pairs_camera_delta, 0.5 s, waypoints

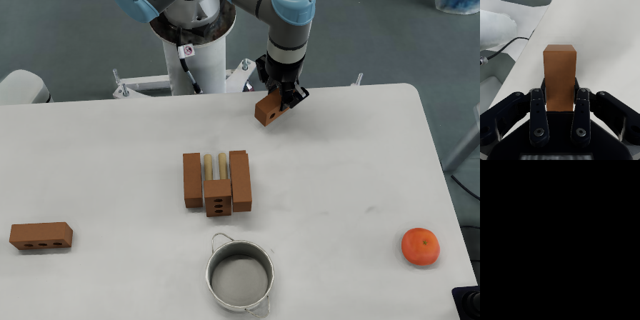R 85 -134 1095, -2 47 88, 66 67 -34, 38. Camera 973, 2 -47 -88

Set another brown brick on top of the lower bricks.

position x=-113 y=+66 z=-86 rotation rx=-0.8 ry=+14.4 rz=+27.1 grip=-37
